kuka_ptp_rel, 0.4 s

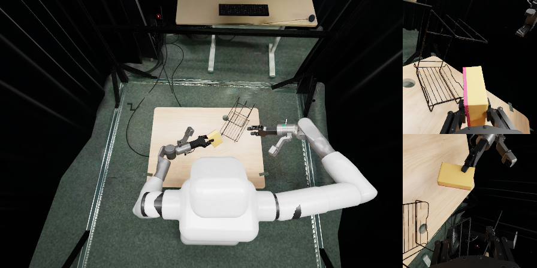R joints 65 79 -85 -96 -33 -54 -2, 381 -204 347, 17 84 -52, 15 50 86, 50. L joints 5 24 19 -91 -34 15 -46, 381 11 214, 39 -91 -15, -78 -42 46, 29. Camera 1 48 1345, 34 2 -94, 1 -100 -1

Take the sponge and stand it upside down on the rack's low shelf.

R: PTP_REL {A1 0.01, A2 -0.03, A3 0.04, A4 -0.10, A5 -0.03, A6 0.03, A7 -0.19}
R: GRIP(50.6)
L: PTP_REL {A1 -10.23, A2 -0.55, A3 6.49, A4 8.64, A5 11.22, A6 -6.95, A7 -0.97}
L: GRIP(17.4)
